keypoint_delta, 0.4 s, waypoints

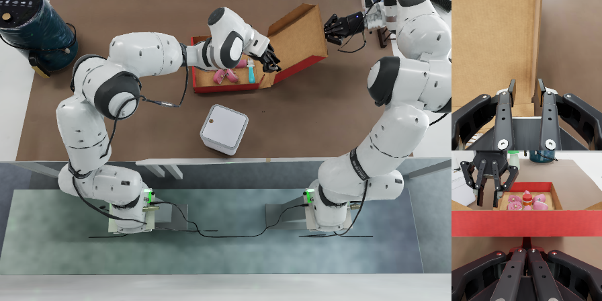R 358 955 738, -91 42 -7, -7 0 100, 0. L 201 990 630, 68 74 -3, 3 -7 -100, 35. Camera 1131, 0 96 27, 100 0 0

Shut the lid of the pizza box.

R500501500500499500500499500 L441472497495503495496503504
